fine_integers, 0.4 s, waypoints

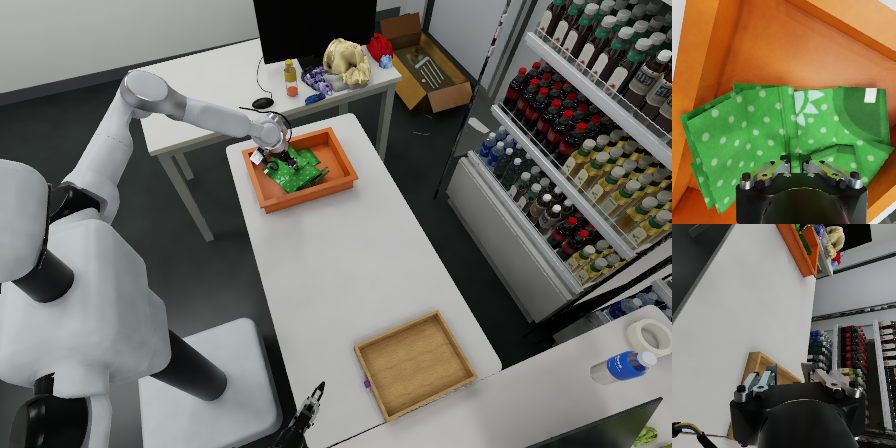R 413 -265 220, 61 62 -50, 47 23 85, 33. L 565 551 42, 36 20 -91, -48 87 1, 11. Camera 403 -415 1131, 17 52 -84, 95 -32 0
41315,-26517,21952,11425,22089,13731,3285,56524,55056,4229,-6810,26435,1545,1122

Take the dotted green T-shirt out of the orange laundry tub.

41313,-26528,21934,11433,22091,13728,3202,58560,53246,17909,-3263,25415,2044,0
